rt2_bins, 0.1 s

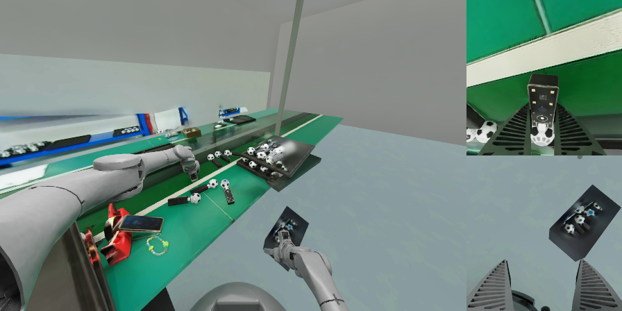R 424 -223 -232, 49 1 -87, 0 -100 -1, 119. L 814 312 32, 62 17 -77, -37 92 -10, 41. Base. Camera 44 23 621, 87 0 -50, 0 -100 0

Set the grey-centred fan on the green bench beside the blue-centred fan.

0 128 128 128 128 128 128 3 129 126 140 129 128 129 255 128 128 128
